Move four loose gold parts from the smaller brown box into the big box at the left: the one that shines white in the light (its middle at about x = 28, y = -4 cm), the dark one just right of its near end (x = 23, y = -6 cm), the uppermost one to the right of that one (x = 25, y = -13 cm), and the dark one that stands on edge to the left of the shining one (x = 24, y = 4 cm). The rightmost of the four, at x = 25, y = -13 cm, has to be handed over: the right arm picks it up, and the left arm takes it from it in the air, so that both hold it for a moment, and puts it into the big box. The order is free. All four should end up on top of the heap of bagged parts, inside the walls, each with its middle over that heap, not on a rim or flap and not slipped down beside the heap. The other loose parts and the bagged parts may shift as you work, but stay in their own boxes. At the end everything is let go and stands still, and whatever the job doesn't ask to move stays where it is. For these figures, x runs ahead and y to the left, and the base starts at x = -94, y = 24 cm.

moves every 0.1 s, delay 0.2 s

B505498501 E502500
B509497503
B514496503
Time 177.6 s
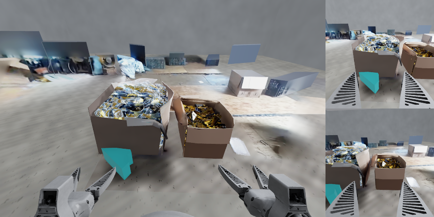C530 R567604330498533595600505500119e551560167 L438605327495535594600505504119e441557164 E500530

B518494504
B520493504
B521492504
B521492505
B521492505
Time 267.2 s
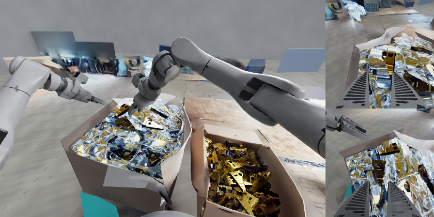C531 R459589397454579541570505571048e560543322 L407588430525569568592504462060e393547293 E500530

done
